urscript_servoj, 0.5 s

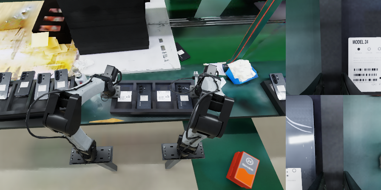R joints -23 88 52 -39 -5 -19, 288 -338 58, 27 -3 -96, -6 -100 1, 21. L joints -20 95 56 -37 -4 -16, 316 125 50, 27 -2 -96, -6 -100 1, 21. Camera -157 -39 880, 49 0 -87, -4 -100 -2
servoj([-0.4010, 1.5395, 0.9085, -0.6765, -0.0786, -0.3364]) # right
rq_move(200) # right
servoj([-0.3559, 1.6494, 0.9827, -0.6430, -0.0703, -0.2853]) # left
rq_move(200) # left

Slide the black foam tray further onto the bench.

servoj([-0.1466, 1.3792, 0.8706, -0.7306, -0.0257, -0.1084]) # right
rq_move(254) # right
servoj([-0.1268, 1.4467, 0.9041, -0.7028, -0.0263, -0.0891]) # left
rq_move(255) # left
